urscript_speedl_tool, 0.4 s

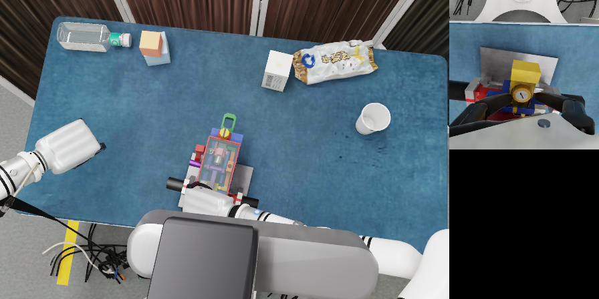R -47 964 76, 1 99 16, -100 -1 9, 27, tips -10 75 129, -8 125 135, -15 88 81, -33 87 76, -52 92 73. L -302 904 180, 0 100 0, 79 -1 62, 0, tips -8 90 130, -5 113 139, 6 89 89, 23 90 84, 42 97 82. Camera 1105, 0 98 21, 100 0 0

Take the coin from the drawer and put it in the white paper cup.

speedl(in_tool([0.001, -0.001, 0.001, 0.01, 0.00, -0.01]), a=5) # right
rq_move(226) # right
set_thumb([0.000, 0.005, -0.001]) # right
set_index([0.000, -0.005, -0.002]) # right
set_middle([0.000, 0.000, 0.000]) # right
set_ring([0.000, 0.000, 0.000]) # right
set_little([0.000, 0.000, 0.000]) # right
speedl(in_tool([0.000, 0.000, 0.000, 0.00, 0.00, 0.00]), a=5) # left
rq_move(255) # left
set_thumb([0.000, 0.000, 0.000]) # left
set_index([0.000, 0.000, 0.000]) # left
set_middle([0.000, 0.000, 0.000]) # left
set_ring([0.000, 0.000, 0.000]) # left
set_little([0.000, 0.000, 0.000]) # left
